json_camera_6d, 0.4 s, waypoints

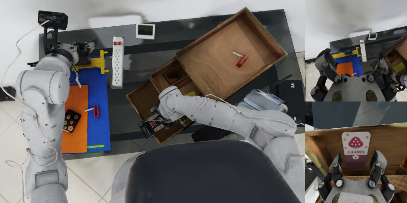R 39 74 1034, -15 29 94, -53 -83 17, 90. L -242 -197 746, 6 -67 74, 100 8 -1, 120. Camera 1056, 0 -20 -98
{"right": {"position": [0.039, 0.074, 1.034], "rotation": [-0.834, 0.474, -0.282, -0.531, -0.830, 0.172], "gripper": 0.090}, "left": {"position": [-0.242, -0.197, 0.746], "rotation": [0.049, -0.740, -0.670, 0.997, 0.079, -0.014], "gripper": 0.120}}

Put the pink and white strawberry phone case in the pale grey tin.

{"right": {"position": [0.038, 0.076, 1.040], "rotation": [-0.834, 0.475, -0.280, -0.531, -0.829, 0.176], "gripper": 0.089}, "left": {"position": [-0.242, -0.197, 0.746], "rotation": [0.049, -0.740, -0.670, 0.997, 0.079, -0.014], "gripper": 0.120}}
